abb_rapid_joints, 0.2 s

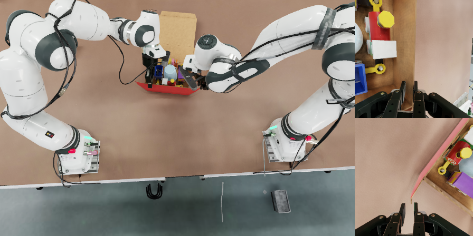R joints 28 7 30 -141 -6 146 -54, 244 -118 105, -1 -2 -100, 88 47 -2, 19. L joints -34 29 -13 -114 -14 111 62, 278 142 80, -57 11 -82, -80 15 58, 18. Camera -255 16 1139, 31 0 -95, -6 -100 -1
T_ROB_R: MoveAbsJ [28.2,6.8,29.9,-141.1,-5.9,146.0,-54.1], vmax, fine, tool0;
T_ROB_R: g_MoveTo 19.4;
T_ROB_L: MoveAbsJ [-33.7,28.8,-12.7,-113.5,-13.9,110.9,62.2], vmax, fine, tool0;
T_ROB_L: g_MoveTo 18.4;

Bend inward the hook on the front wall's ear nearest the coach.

T_ROB_R: MoveAbsJ [28.4,9.0,29.1,-141.7,-7.6,149.2,-52.0], vmax, fine, tool0;
T_ROB_R: g_MoveTo 20.0;
T_ROB_L: MoveAbsJ [-33.9,28.8,-12.7,-113.7,-13.9,111.4,62.0], vmax, fine, tool0;
T_ROB_L: g_MoveTo 17.6;
